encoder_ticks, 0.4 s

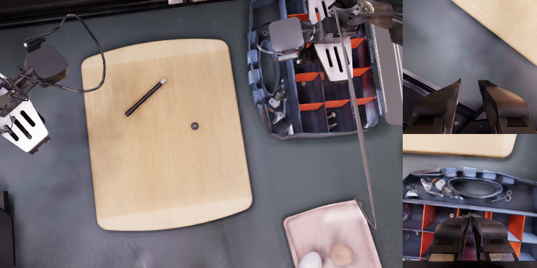R joints -49 4 29 17 48 -63, 252 -194 79, -2 28 -96, 100 7 0, 0. L joints 45 -14 38 2 64 7, 194 293 123, 0 0 -100, -82 -57 0, 21. Camera 14 24 888, 15 -2 -99, -14 -99 0
1494,2098,2374,2240,2591,1335,0,2562,1887,2484,2072,2776,2129,21

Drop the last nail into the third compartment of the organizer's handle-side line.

1476,2085,2390,2252,2579,1319,0,2562,1887,2484,2072,2776,2129,22
